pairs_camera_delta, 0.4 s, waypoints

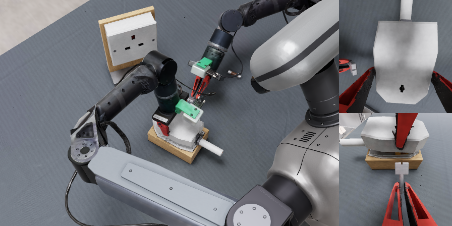R 77 -53 1246, -42 89 19, -85 -46 26, 6. L 14 23 1173, 17 57 80, -52 75 -41, 87. Camera 1132, 0 -49 -87

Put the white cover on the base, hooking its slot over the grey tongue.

R: position x=-1 y=+1 z=+0 rotation rx=-0.1 ry=+0.1 rz=+0.1 grip=-6 | L: position x=+0 y=+2 z=+3 rotation rx=+0.0 ry=-0.4 rz=+0.1 grip=-40
